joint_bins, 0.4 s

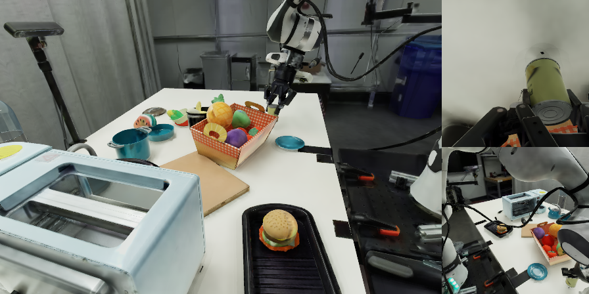R joints -31 24 -16 -119 43 128 -131, 439 -343 73, 25 37 -90, -81 59 2, 42. Camera 386 580 431, 24 -84 -49, -97 -26 -4

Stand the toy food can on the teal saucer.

129 103 127 92 134 145 127 3
